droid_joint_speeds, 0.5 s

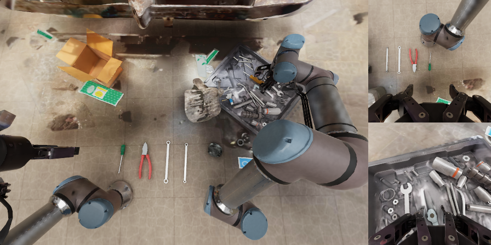R joints 69 -49 75 -105 -105 -51, 658 -509 35, -27 -17 -95, -54 84 1, 41. L joints 63 -122 101 -68 -90 -26, 272 342 400, 0 0 -100, 0 100 0, 87. Camera 309 -42 814, 16 3 -99, 5 -100 -2

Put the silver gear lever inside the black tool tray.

[0.00, -0.15, -0.23, 0.37, 0.01, 0.00, 0.00, 0.00, 0.00, 0.00, 0.00, 0.00, 0.00, 0.00]
